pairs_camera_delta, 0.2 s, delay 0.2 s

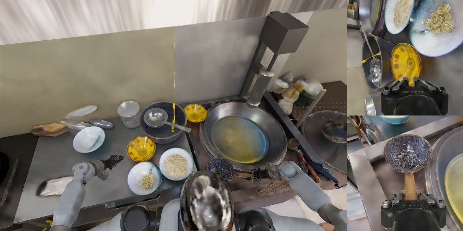R 479 412 1208, -54 37 75, 32 -74 59, 27. L -331 277 1176, 43 -5 90, -38 89 23, 13. Camera 1267, -1 -63 -77

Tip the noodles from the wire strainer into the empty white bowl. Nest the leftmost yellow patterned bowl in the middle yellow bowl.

R: position x=+1 y=+7 z=+3 rotation rx=-0.5 ry=+0.0 rz=-0.2 grip=+14 | L: position x=+0 y=+0 z=+0 rotation rx=-0.1 ry=+0.0 rz=+0.0 grip=-1
